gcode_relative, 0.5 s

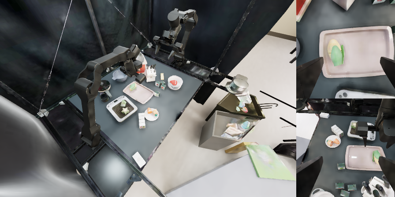R -29 -114 291, -7 78 -63, 100 9 0, 85. L 81 32 133, 3 -29 -96, -100 3 -4, 86. Camera -358 434 676, 38 -48 -79, -78 -63 1

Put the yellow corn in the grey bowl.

T2 G91 G1 X28.5 Y-0.8 Z-48.1 A7.5 B1.8 C0.9 S86.0
